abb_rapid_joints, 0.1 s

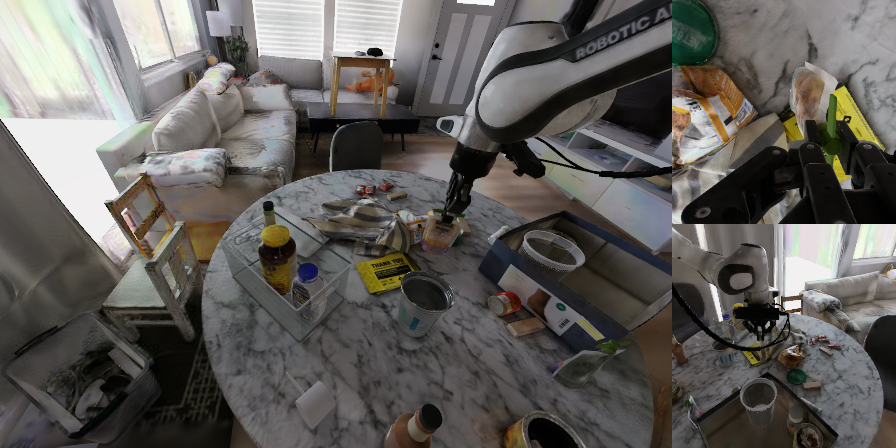R joints -2 20 -9 -107 6 130 -50, 627 -120 177, 2 1 -100, -56 83 0, 18. Camera 431 387 515, 59 -52 -62, -63 -78 5
MoveAbsJ [-2.5,20.5,-9.4,-107.1,6.0,130.3,-49.6], vmax, fine, tool0;
g_MoveTo 18.1;

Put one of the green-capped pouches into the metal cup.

MoveAbsJ [-1.0,13.5,-7.4,-109.7,2.6,124.9,-57.3], vmax, fine, tool0;
g_MoveTo 0.4;
